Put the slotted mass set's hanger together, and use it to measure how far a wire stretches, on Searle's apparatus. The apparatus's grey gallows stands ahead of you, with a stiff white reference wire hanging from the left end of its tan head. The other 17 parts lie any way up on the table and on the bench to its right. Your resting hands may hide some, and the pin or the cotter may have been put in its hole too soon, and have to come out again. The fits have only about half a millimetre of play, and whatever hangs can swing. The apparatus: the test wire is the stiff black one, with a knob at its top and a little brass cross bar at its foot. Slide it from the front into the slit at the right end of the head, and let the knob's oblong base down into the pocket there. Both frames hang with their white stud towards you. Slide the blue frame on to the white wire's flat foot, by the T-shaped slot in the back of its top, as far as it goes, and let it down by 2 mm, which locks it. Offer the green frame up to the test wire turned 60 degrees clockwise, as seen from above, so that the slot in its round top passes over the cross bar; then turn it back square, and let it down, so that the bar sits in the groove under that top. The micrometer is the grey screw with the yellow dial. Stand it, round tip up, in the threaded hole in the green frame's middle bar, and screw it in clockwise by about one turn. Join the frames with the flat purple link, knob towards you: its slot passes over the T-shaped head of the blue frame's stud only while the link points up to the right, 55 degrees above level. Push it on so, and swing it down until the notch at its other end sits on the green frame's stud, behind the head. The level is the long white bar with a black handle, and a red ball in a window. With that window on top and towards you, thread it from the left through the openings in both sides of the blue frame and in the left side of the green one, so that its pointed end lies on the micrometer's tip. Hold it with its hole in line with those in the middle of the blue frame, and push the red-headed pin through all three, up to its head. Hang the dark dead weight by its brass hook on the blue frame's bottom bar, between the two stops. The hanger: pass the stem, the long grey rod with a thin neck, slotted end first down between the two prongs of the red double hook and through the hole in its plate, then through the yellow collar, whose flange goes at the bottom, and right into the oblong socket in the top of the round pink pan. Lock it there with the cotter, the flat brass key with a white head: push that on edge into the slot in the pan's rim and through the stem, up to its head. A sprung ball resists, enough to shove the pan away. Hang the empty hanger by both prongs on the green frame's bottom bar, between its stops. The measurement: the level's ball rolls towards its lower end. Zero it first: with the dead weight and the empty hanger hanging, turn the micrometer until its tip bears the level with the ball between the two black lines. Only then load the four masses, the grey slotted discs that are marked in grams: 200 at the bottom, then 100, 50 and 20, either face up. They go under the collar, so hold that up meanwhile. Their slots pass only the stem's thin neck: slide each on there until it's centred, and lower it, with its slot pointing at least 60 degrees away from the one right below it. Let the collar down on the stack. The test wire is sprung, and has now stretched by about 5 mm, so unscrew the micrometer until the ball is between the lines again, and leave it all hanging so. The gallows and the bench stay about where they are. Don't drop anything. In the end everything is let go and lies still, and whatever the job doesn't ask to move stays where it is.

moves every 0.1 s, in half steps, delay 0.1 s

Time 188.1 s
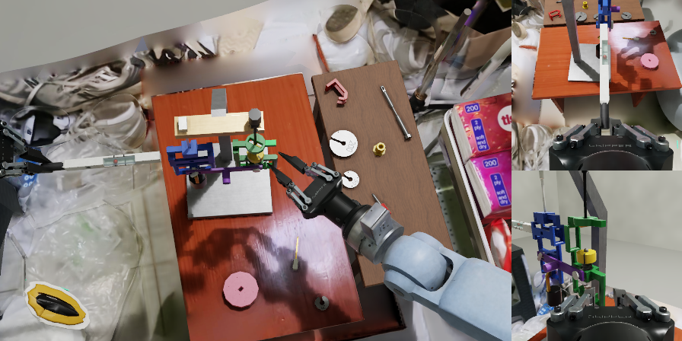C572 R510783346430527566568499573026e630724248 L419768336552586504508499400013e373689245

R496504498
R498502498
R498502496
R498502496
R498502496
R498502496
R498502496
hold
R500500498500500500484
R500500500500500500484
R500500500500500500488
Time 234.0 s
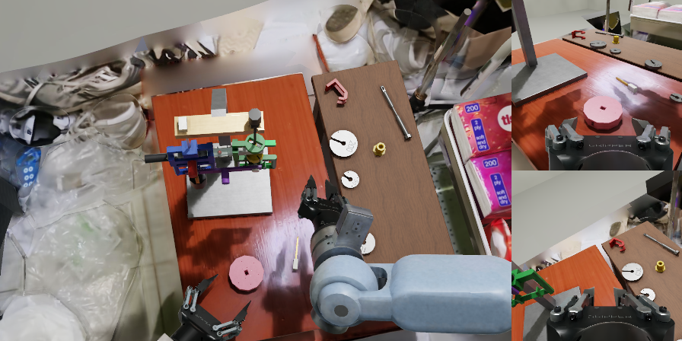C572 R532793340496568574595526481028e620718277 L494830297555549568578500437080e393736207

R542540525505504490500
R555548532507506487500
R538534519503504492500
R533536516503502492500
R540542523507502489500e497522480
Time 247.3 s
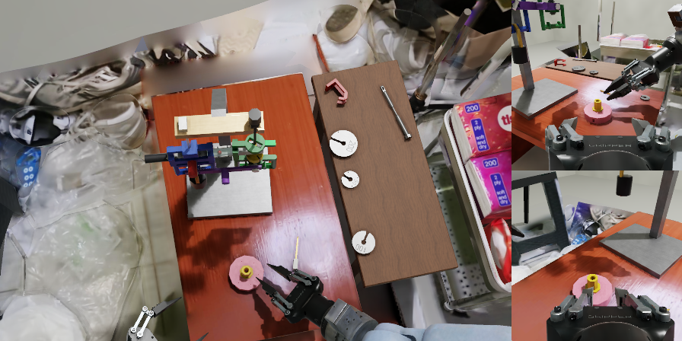C572 R507827305435554553564501577030e624728255 L477816283573534559562502422080e382719198

R541482563493506490492
R529488542496504494500e514484497
R525490542496504496500e510488495
R532494552494506494500
R539490571493506492500
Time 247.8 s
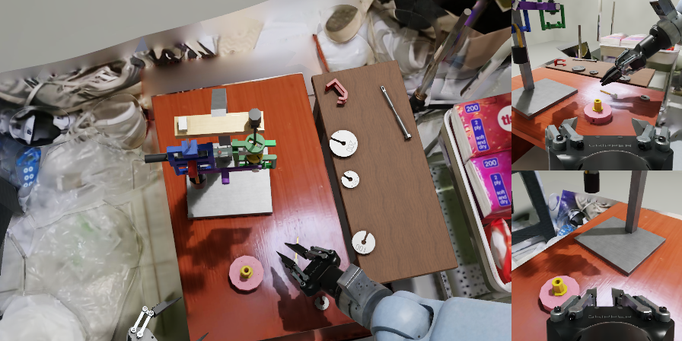C572 R516825316441562552567502574021e628722257 L477816283573534559562502422080e382719198

R526492550498504494500
R526494550498504494500
R530498554493504492500
R538490577495506492500
R526494552498504496500
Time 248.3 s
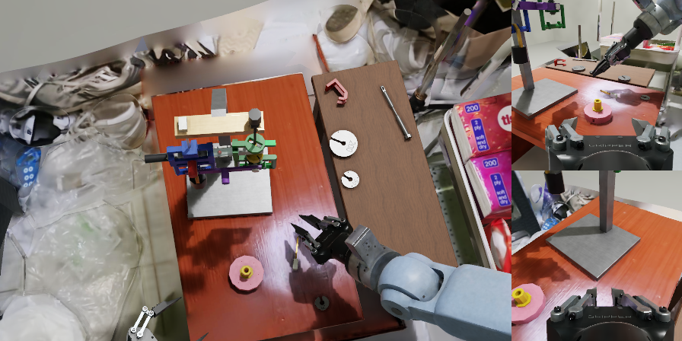C572 R523824330446568550570503572021e629719260 L477816283573534559562502422080e382719198

R526496550498504494500
R532498556493504492500
R536488576496504494500e497500510
R526492552498504496500e496504502
R528496548496506494500
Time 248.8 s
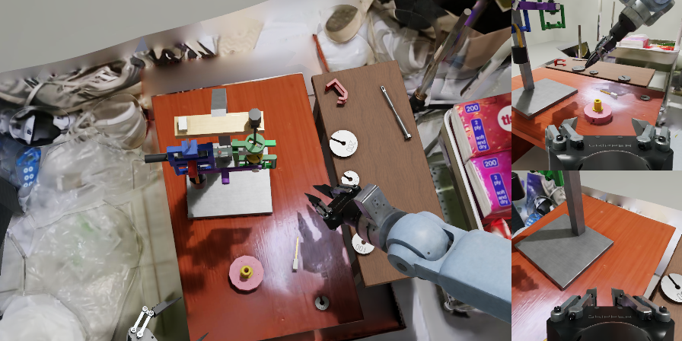C572 R530822344451572549572502569021e629717264 L477816283573534559562502422080e382719198

R530498552493504492500
R536486576496506494500
R528492550498504496500
R526494548498504494500
R528496556493504492500
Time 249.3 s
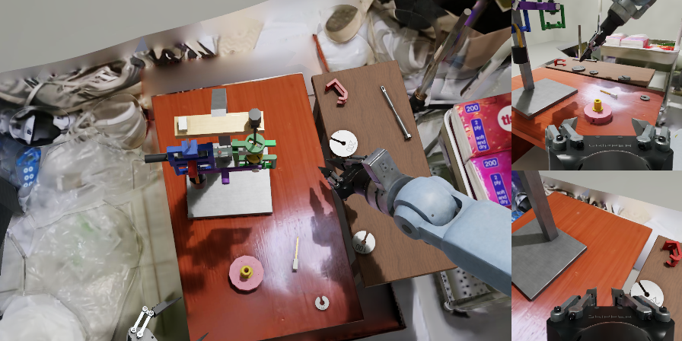C572 R536822356456577546574502567021e627717268 L477816283573534559562502422080e382719198

R534488574496506494500
R526490554498504496500
R526496550496504496500
R526496558494504494500
R534492574495506492500
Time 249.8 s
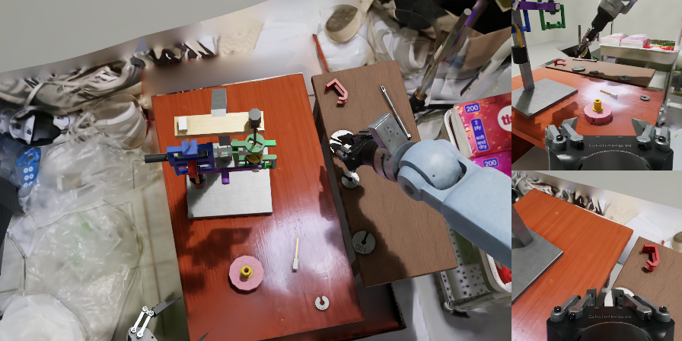C572 R542821369461581543576502565021e623717274 L477816283573534559562502422080e382719198

R524492552498504496500
R524494550498504496500
R528496560496504494500
R530492574495504492500
R526496550496504494500e477482540
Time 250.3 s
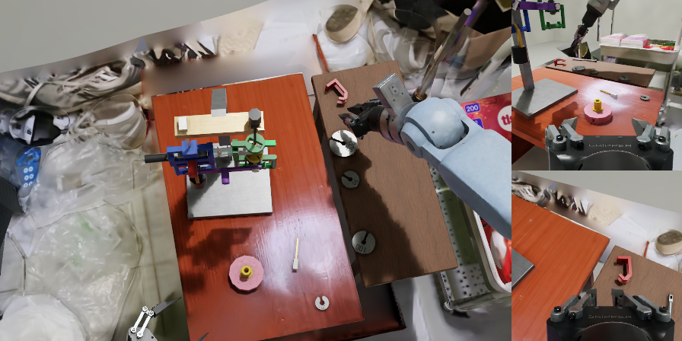C572 R548819383465584541578501563021e617716282 L477816283573534559562502422080e382719198

R519506543498504496500e477484538
R515514541498502496500
R511512541498502496500
R515510535498504496500
R514508523
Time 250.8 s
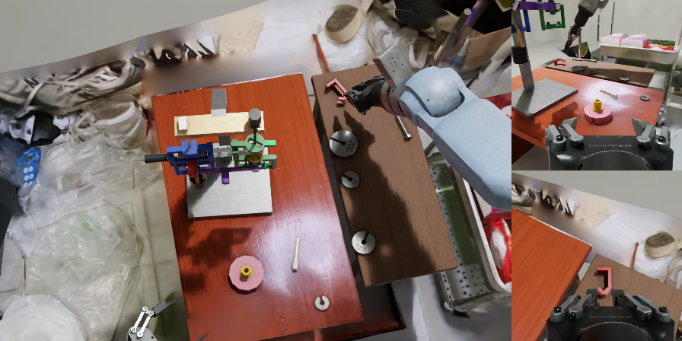C572 R550820394469586540579501561021e610714291 L477816283573534559562502422080e382719198

R505512514e483490519
R501514510e485490519
R501514508
R501514508
R500514506
